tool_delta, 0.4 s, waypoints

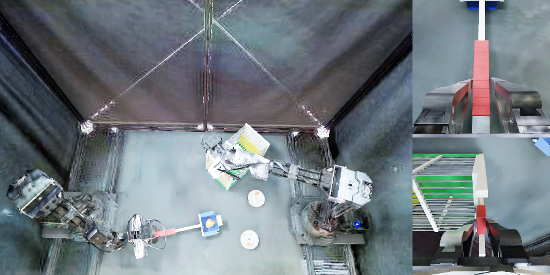R 71 950 351, -24 94 26, -74 0 -67, 14. L -170 1098 108, 70 70 15, 21 0 -98, 20. Camera 1144, 2 90 44, 100 -2 0

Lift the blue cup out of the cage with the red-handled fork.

R504500510501501501486 L479498498500500500480
